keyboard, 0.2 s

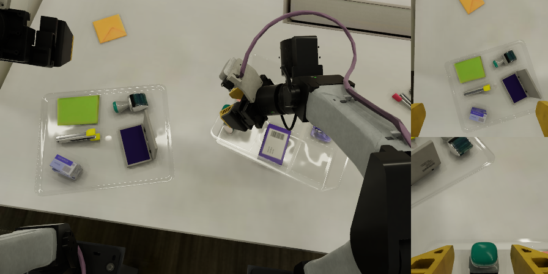R 83 602 349, -65 70 30, 42 0 91, 47. L -241 390 320, 7 87 49, 99 -1 -14, 94. Camera 707, 5 91 41, 100 -5 0

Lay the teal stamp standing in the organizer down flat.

R> f14 w1 x1
